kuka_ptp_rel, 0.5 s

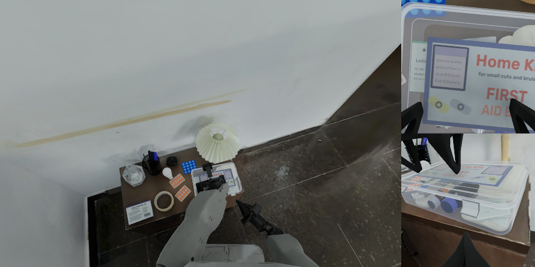R joints 7 -10 17 41 -16 49 38, 360 -110 25, 73 68 -12, 67 -74 -12, 0. L joints -4 1 -28 -74 49 30 -51, 428 26 68, 33 10 -94, 29 -96 0, 89. Torso joints -340. Base. Camera 159 59 1020, 51 1 -86, 1 -100 -1

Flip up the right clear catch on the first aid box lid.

R: PTP_REL {A1 -1.39, A2 0.34, A3 -0.09, A4 -2.11, A5 -1.49, A6 -0.07, A7 1.96}
L: GRIP(88.9)
